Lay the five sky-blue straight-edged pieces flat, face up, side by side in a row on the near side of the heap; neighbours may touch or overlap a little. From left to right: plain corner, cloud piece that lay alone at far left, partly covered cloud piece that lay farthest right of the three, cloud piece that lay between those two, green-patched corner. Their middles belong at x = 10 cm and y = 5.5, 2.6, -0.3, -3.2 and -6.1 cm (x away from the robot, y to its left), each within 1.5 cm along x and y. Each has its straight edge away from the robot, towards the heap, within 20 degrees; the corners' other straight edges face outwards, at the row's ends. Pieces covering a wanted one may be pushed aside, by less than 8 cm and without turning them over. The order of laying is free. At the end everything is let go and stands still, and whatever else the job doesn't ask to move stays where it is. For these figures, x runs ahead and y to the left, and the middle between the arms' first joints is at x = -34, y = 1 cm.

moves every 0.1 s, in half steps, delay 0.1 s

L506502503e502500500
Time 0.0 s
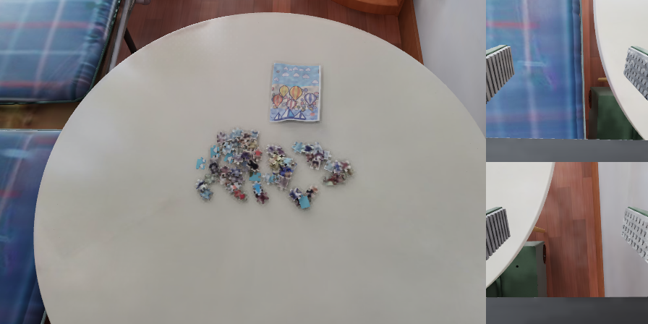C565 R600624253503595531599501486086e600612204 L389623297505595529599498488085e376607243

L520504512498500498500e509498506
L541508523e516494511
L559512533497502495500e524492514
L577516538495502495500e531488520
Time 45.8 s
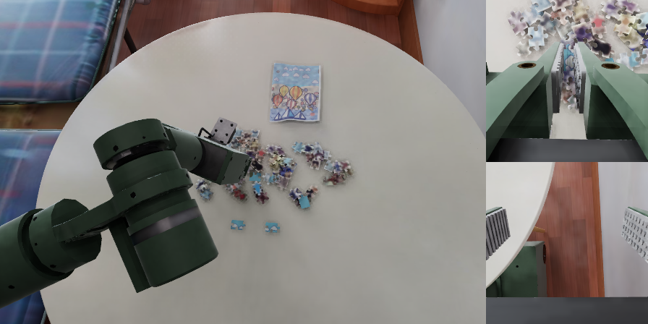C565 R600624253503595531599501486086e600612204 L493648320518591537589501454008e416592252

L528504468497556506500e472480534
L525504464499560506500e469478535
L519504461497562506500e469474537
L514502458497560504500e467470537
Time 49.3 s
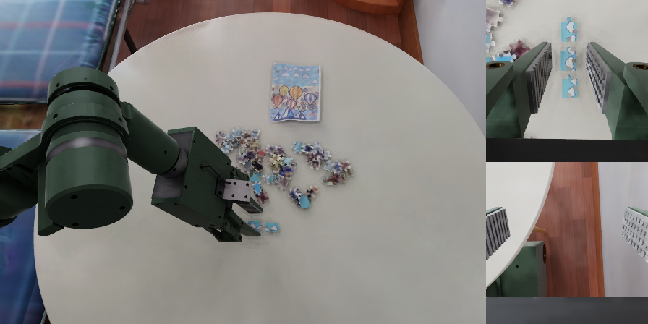C565 R600624253503595531599501486086e600612204 L499648293537593495488499401029e404588261

hold
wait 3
L514502511500492500500e515498495
L549504533502470500500e550494484
L583502547504452499500e583486470
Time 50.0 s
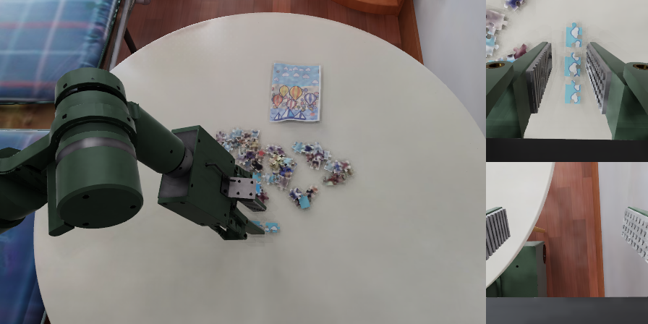C565 R600624253503595531599501486086e600612204 L502649295537593498496500400029e408587259

L596498542504448499500e596478462
L585496525502456498500e588472461
L555494510503474496500e556482473
L522496500500492498500e518494489
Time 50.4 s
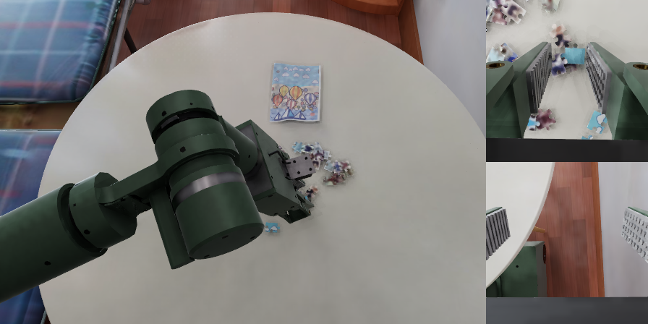C565 R600624253503595531599501486086e600612204 L521648304536592515532503405029e426583253

hold
hold
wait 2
L506506501500506500500
L512512502500512500500
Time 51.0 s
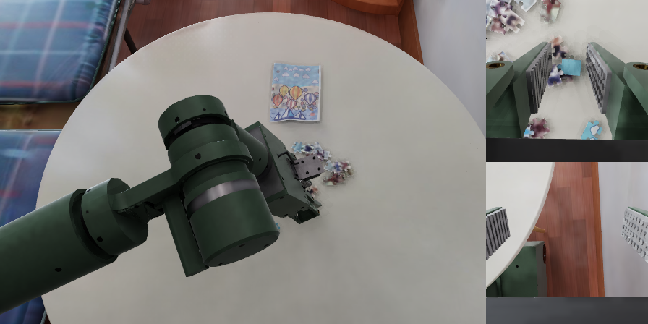C565 R600624253503595531599501486086e600612204 L522649304537592514531502405029e428582252

L510510502500510500500
L504508501
L502508500e494490513
L500506500e489494514
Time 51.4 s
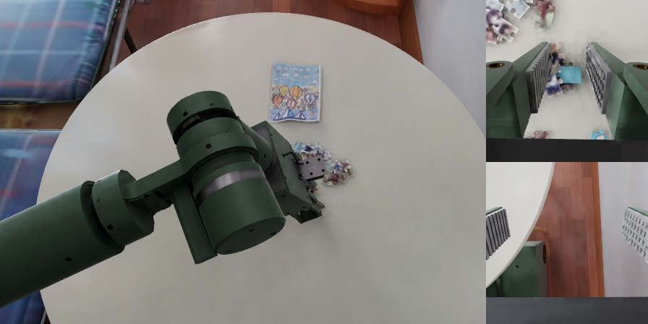C565 R600624253503595531599501486086e600612204 L524651304538592512526502403029e428580253

L493504503
L490504498
L486504498
L490502498
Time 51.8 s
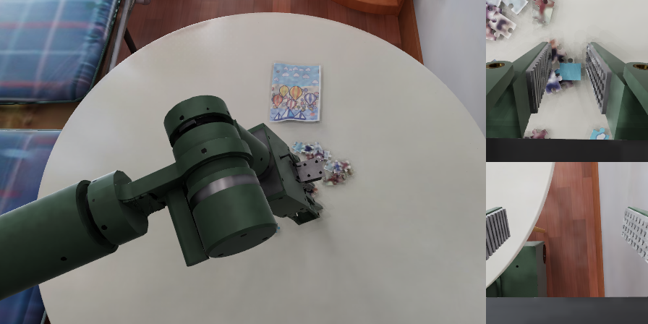C565 R600624253503595531599501486086e600612204 L522651304538592512525502403029e426581254

L496502499
L498504500
L498502500500500500493
L500500500500500500493
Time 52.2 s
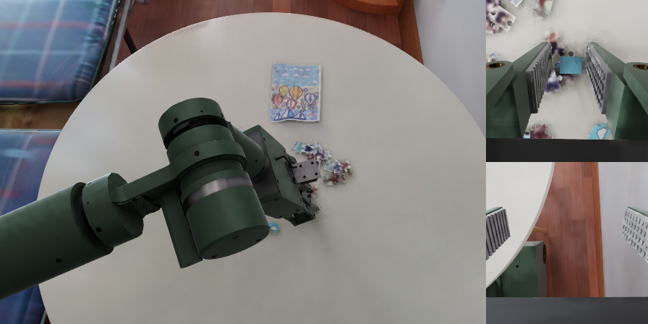C565 R600624253503595531599501486086e600612204 L521652304538592512525502403029e425582254

L500502500500498500494
hold
hold
hold
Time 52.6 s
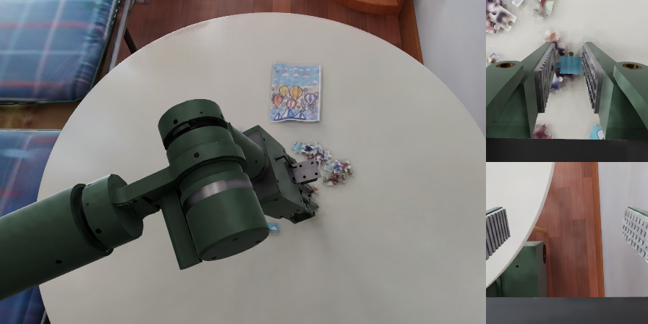C565 R600624253503595531599501486086e600612204 L521652304538592513526503404022e425582254

L500498498
L500494498
L500490498
L501486496
L499480496
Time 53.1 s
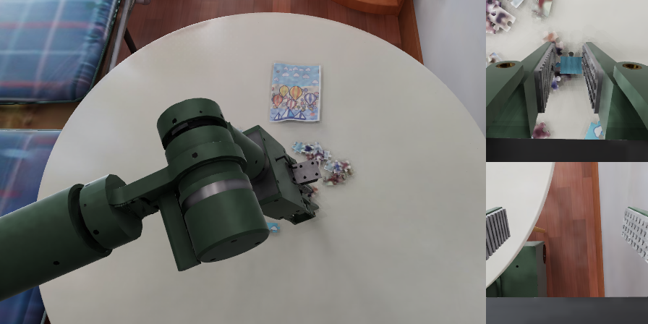C565 R600624253503595531599501486086e600612204 L521650303537592512526502403022e425582254

L497476495
L498486498
L500496500
hold
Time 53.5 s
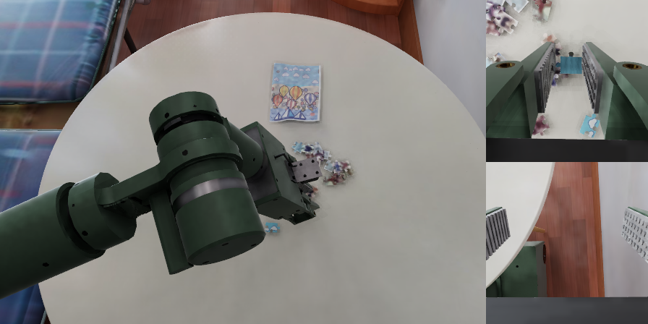C565 R600624253503595531599501486086e600612204 L521647302537592512526502403022e425582254

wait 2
L500500502500502502500e502496500
L498500502502504502500e504496501
L496500501504508503500e500500500
L489504502503514505500e502496502
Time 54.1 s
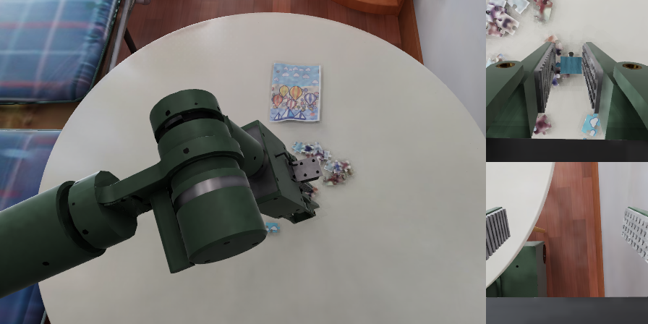C565 R600624253503595531599501486086e600612204 L520647302537592512524503403022e425582254

L487502504505518507500e502494502
L483502503506520509500e504492501
L481502503506524509500e504494501
L481504503506528509500e504492501
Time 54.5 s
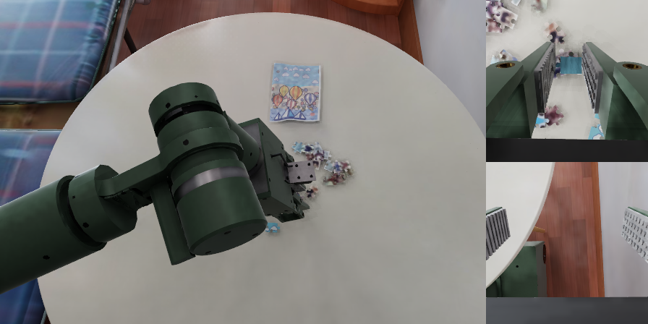C565 R600624253503595531599501486086e600612204 L517648303533594511510508401022e425581255

L479504502506530511500e506492503
L476504500506534511500e506490503
L476502500506536511500e504492503
L474502499506538511500e506490501
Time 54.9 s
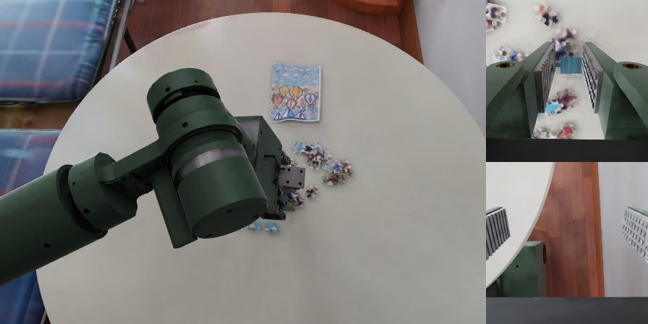C565 R600624253503595531599501486086e600612204 L512649303528596508484513402022e426579255

L474502499506540511500e506492501
L472502497506540513500e508488501
L472500495504542513500e508488503
L472500495502544511500e506488503
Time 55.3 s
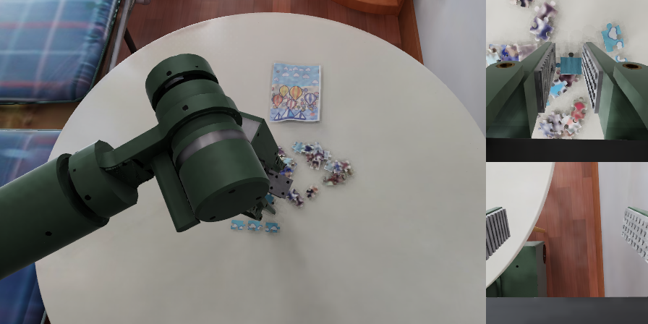C565 R600624253503595531599501486086e600612204 L505650302520598504450514415022e427577255

L471500493502544511500e504492501
L471500491502544511500e506490501
L473500491500546510500e506488501
L473498489499546508500e508488501
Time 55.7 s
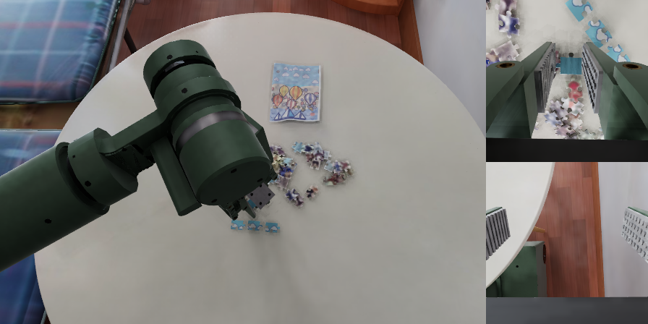C565 R600624253503595531599501486086e600612204 L499650301513599500425510434022e428576256

L473496489497542508500e506490501
L473498489497542508500e508488501
L476496488497542506500e504492501
L478498486495540505500e504492501
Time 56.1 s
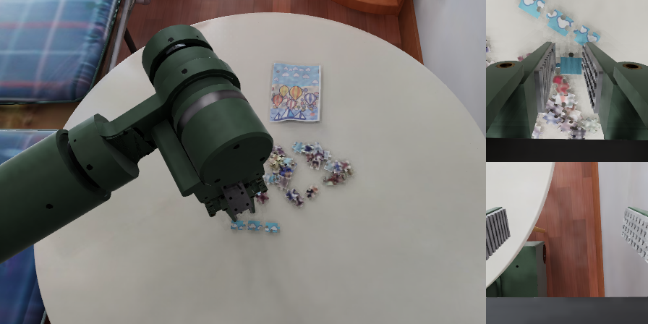C565 R600624253503595531599501486086e600612204 L493650298507600495407505463022e429573256

L480496488495536505500e506490501
L482494489495534503500e504494501
L482496487496532501500e502496500
L484496489495528503500e504496499
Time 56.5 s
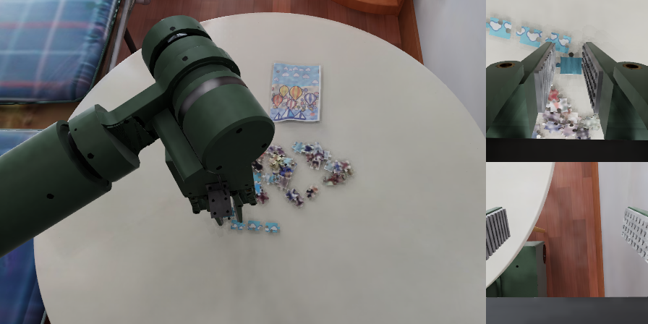C565 R600624253503595531599501486086e600612204 L488649296502599490401501489022e430572256

L486498489495526503500e506490499
L490494490496522501500e502494500
L493496493496516499500e502496500
L495498495498512500500e502496500
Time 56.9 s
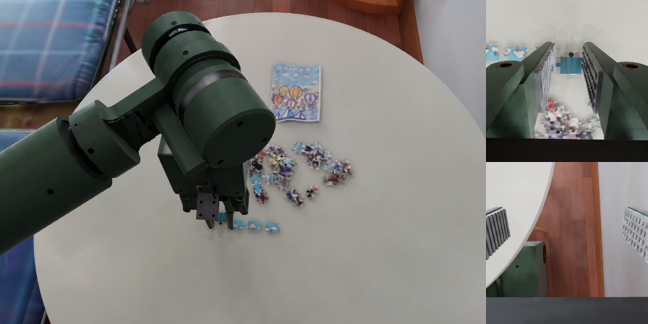C565 R600624253503595531599501486086e600612204 L485648294499599487400500507022e431571256

L497500495498508502500e502496500
Le504494501
hold
hold
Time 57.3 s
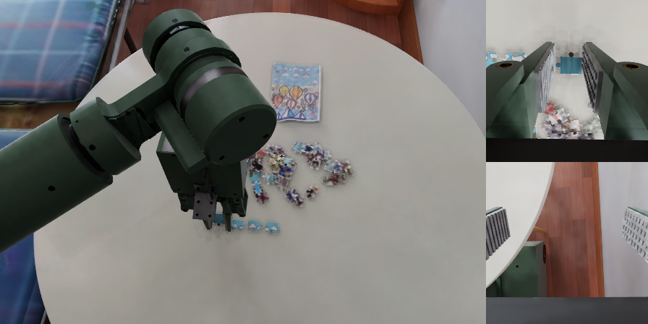C565 R600624253503595531599501486086e600612204 L485648294498599486401499511022e431570256

hold
hold
hold
hold
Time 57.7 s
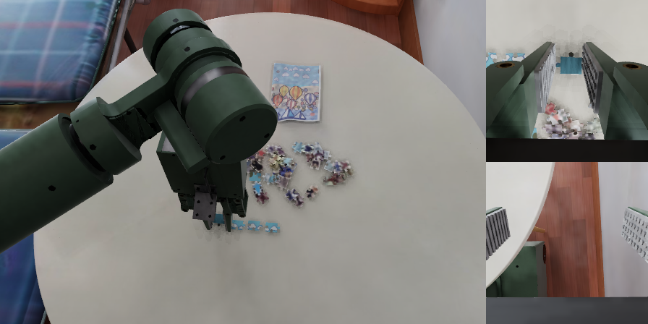C565 R600624253503595531599501486086e600612204 L485648293498599486401499511022e431570256

L500504500
L500508500
L498508500
L498506500e486504510
L500506500e486502512
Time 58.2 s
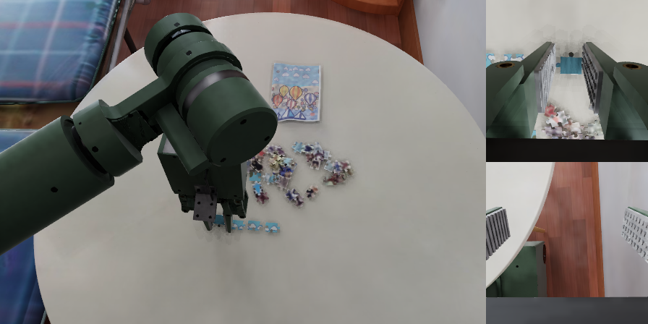C565 R600624253503595531599501486086e600612204 L485649293498599486401499512022e431570256

L498506502
L500504500
L500502500500500500509
L500500500500500500509e488500510
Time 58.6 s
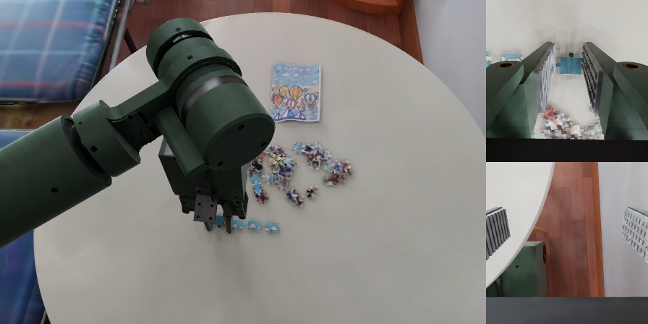C565 R600624253503595531599501486086e600612204 L485650293498599486401499512023e430570258

L500500500500500500507e486498512
L498498502
L500494500
L500490498
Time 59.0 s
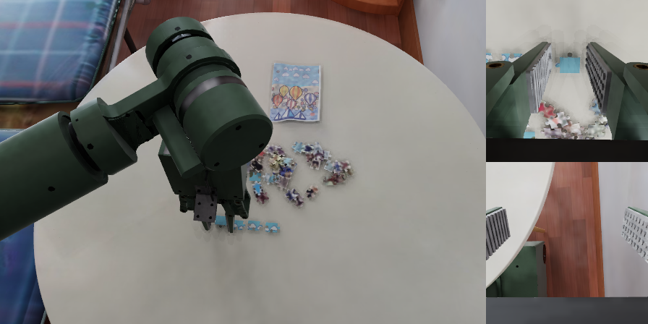C565 R600624253503595531599501486086e600612204 L484650294498599486401499512029e428569259

L500486500500500500494
L500486500500500500494e485492516
L500492500500500500495e485494514
L498498502
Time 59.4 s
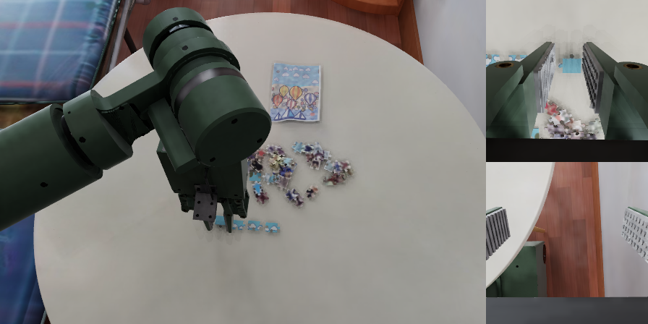C565 R600624253503595531599501486086e600612204 L485647293498599486401499512022e428568260

hold
hold
L500500500500498500500e495502503
L502500502500490500500e493504503
L505502507502482498500e493504503
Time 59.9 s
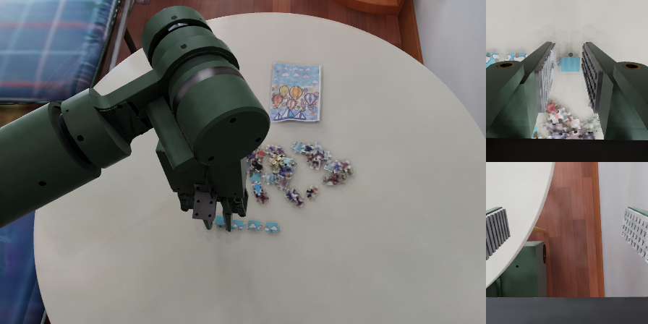C565 R600624253503595531599501486086e600612204 L485647293498599486400499510022e427568260

L510502510502474498500e493506503
L512504512500468498500e498500502
L513502517501462496500e495502503
L515502519501456496500e493504503
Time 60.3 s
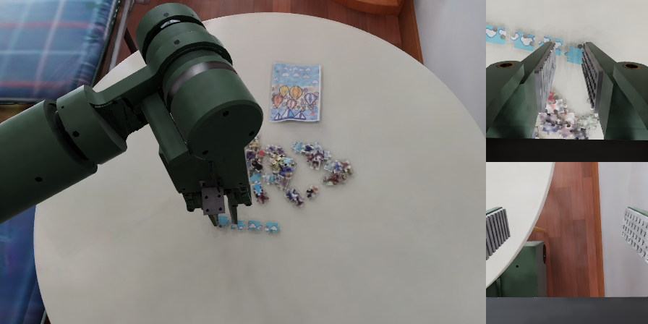C565 R600624253503595531599501486086e600612204 L488648297504599488401502483022e426569261

L515504519499452496500e496502501
L517504521499450496500e495502503
L518502524499446496500e495502503
L516500525497444495500e495502503
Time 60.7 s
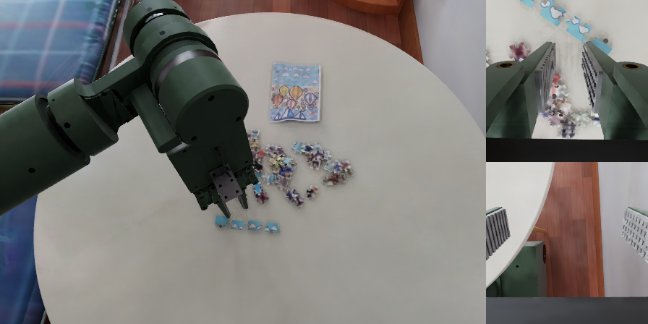C565 R600624253503595531599501486086e600612204 L491648301511599490413504450022e425569261

L515502527495444493500e495502503
L515500527495446493500e493502503
L516500525495448495500e495500503
L514500527493448495500e496500501
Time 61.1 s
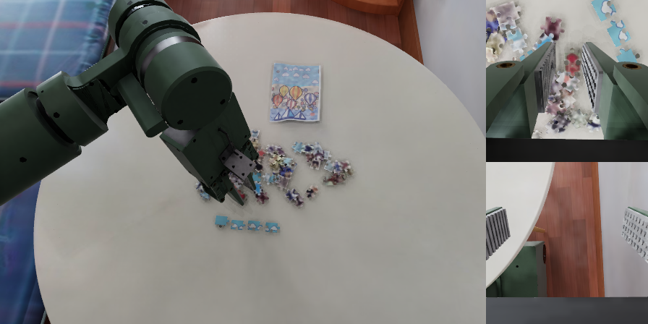C565 R600624253503595531599501486086e600612204 L495649307519598493443505418022e424570261

L512498526493452493500e496502501
L512498523493456493500e494504501
L509500520493460495500e495502503
L507498518495466495500e495500503
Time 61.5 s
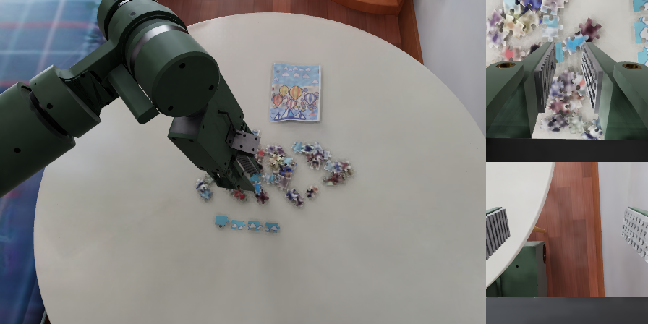C565 R600624253503595531599501486086e600612204 L498648312526596496477502403022e423571262

L505498515495474495500e496500501
L504500511496482497500e500498502
L503498505498488500500e500498502
Le500498502
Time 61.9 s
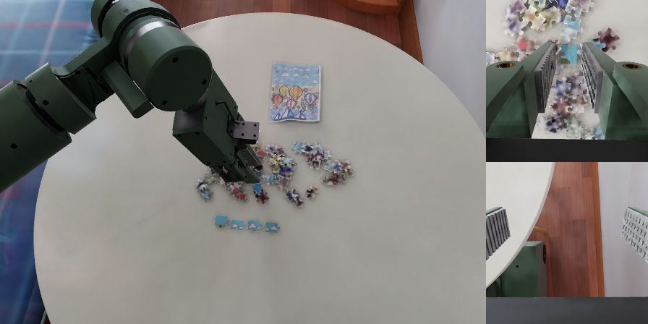C565 R600624253503595531599501486086e600612204 L499648315529596498496499400022e423571262

hold
hold
hold
hold
hold
